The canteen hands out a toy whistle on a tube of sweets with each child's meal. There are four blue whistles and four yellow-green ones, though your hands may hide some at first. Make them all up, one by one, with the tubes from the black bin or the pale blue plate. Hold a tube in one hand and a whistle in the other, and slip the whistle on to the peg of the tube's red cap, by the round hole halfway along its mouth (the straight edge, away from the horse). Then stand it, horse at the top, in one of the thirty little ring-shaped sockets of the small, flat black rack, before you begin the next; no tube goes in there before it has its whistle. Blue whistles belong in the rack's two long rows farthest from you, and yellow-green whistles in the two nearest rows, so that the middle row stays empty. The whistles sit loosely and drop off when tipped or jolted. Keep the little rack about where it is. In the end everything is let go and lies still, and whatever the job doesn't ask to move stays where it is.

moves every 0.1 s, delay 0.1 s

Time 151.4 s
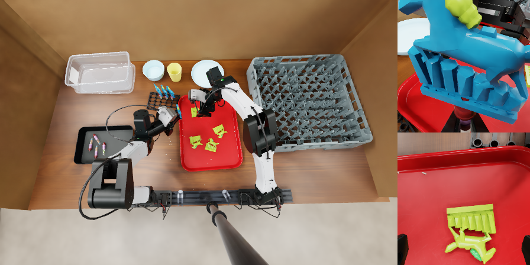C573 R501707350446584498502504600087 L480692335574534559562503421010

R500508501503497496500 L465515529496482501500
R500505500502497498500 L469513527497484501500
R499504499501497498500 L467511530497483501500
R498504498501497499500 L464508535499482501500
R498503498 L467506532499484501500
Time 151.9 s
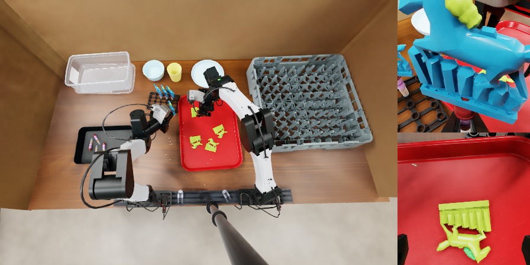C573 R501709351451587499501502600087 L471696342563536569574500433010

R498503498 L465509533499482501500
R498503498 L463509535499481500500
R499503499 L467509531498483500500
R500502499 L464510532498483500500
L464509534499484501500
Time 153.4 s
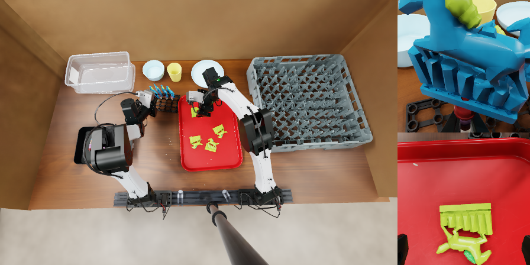C573 R501709350451587498499501600087 L449703365539537584591499458010

L488509513
L489509511
L490507508
L491506507
L491506506
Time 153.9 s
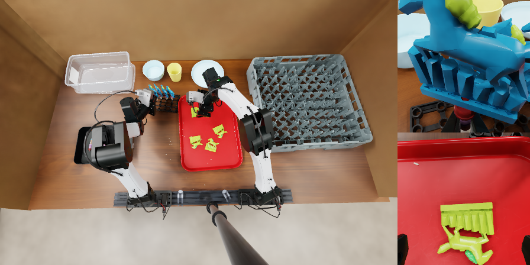C573 R501710350451587498499502600087 L448704367539536585591499458010

L491506506
L492506506
L494506504
L497504502
L498502501
hold
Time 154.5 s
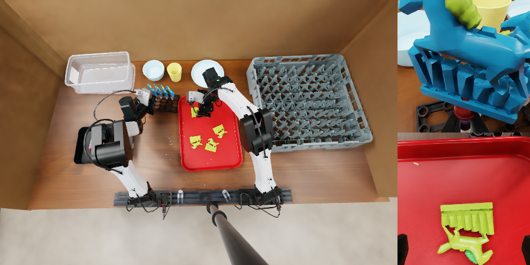C573 R501710350451587498499502600087 L446705368538537585591500459010

hold
hold
hold
L499503504500501501500
L499506508501501503500
L498507511501501503500
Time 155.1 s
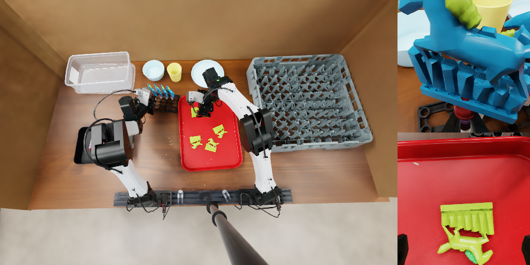C573 R501710350451587498499502600087 L446705369538537584591500459010

L498508511
L498506509
L499506507
L500505504
L500504502
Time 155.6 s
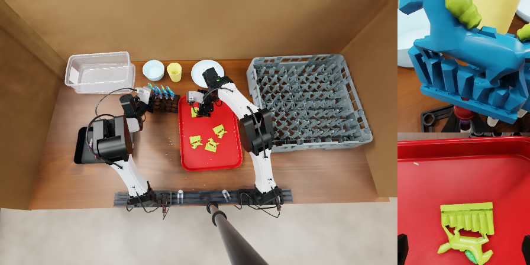C573 R501710350451587498499502600087 L445709373539538584591502458010

L500502501
L500503501
L500504501
L500505501
L500506501
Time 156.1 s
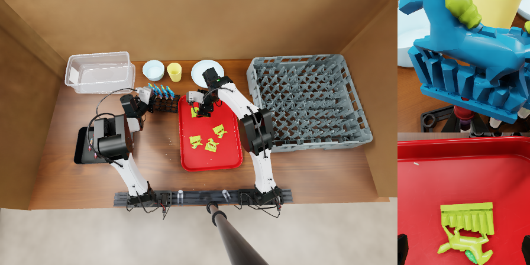C573 R501710350451587498499502600087 L445710374539537584590503457010

L500506501
L500503502
L499502502501499499500
L499503501
L499504500
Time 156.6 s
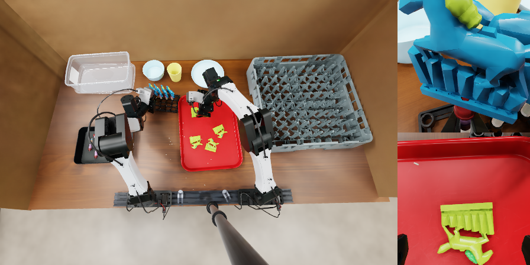C573 R501710350451587498499502600087 L445712374539538584590503457010

L499504500
L499504500
L499503499
L499503499
L499503499
L499504499
L499503499
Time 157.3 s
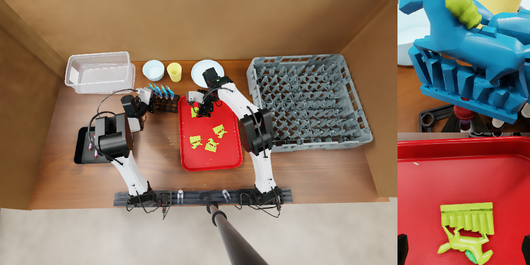C573 R501710350451587498499502600087 L445712374539537584590503457010

L499503499
L499503498
L500503499
L500503499
L499503499
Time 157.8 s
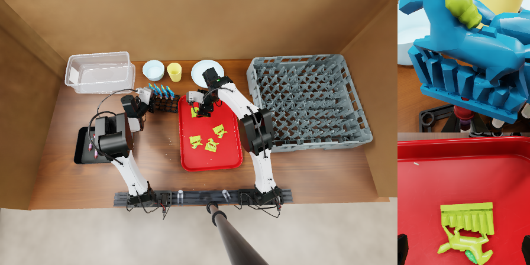C573 R501710350451587498499502600087 L445712374539536585590502457010

L500503499
L500503499499500500514
L500503498499500499514
L501502499499500499509
L501497499
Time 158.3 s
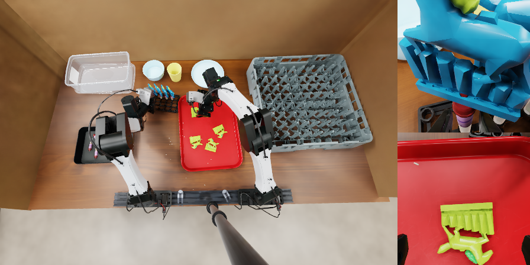C573 R501710350451587498499502600087 L445714374539538584591501458023

L500496499
L500497499
L498495493
L494494486
L489488477
L485477473504502501500
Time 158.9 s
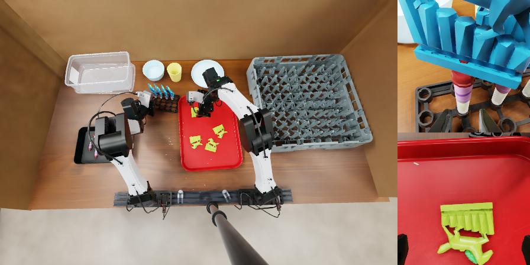C573 R501710350451587498499502600087 L443717370538541583591498460023

L483471469502502502507
L483469468500503503507
L486468472501503504500
L484468474497503506500
L483471472492502506500
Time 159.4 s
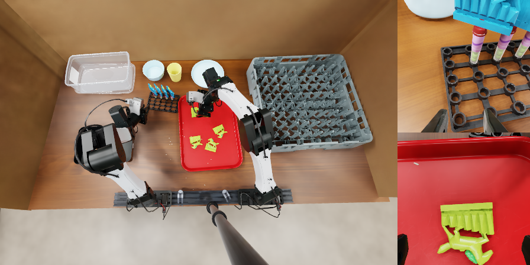C573 R501710350451587498499502600087 L435713358535546582593494464029

L486471482496502507500
L481467487498501509500
L477469484494500509500
L475469490496500510500
L470464493498500512500
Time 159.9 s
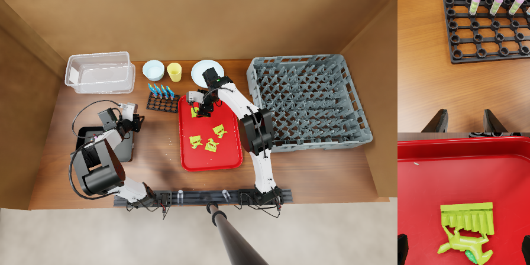C573 R501710350451587498499502600087 L429710341533567567594485469029

L469466489494499512500
L473470491496500511500
L469468492496500512500
L468470487492499511500
L471472491495499511500
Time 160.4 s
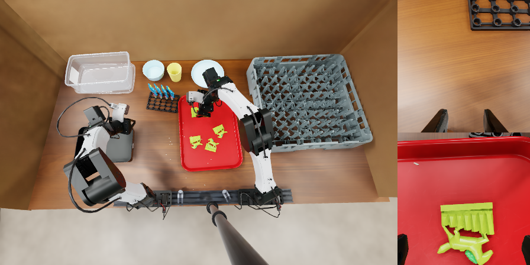C573 R501710350451587498499502600087 L421705333528579555595484475029

L467472491495500512500
L467473485490499511500
L470476491493500511500
L468480490492500511500
L467485483486499510500
